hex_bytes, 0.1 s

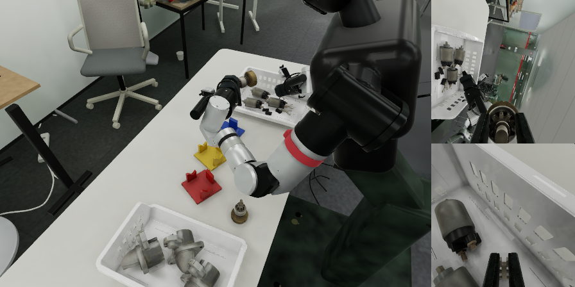R 340 855 1173, -30 70 64, 91 0 42, 8. L 77 597 861, 33 14 93, -17 -96 20, 28. Camera 913, 0 73 68, 100 0 0

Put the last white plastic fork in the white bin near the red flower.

8017FE7F9800800800FFF800800800800800800FFF
